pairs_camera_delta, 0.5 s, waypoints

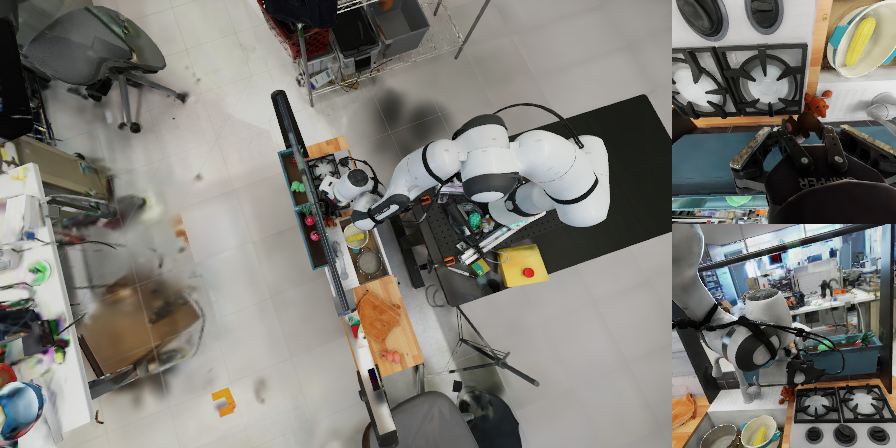R -38 -72 1194, -33 24 91, 28 95 -15, 51. Camera 1360, 0 -16 -99

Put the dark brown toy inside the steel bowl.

position x=+159 y=+145 z=-21 rotation rx=+5.6 ry=+18.9 rz=-2.8 grip=-40
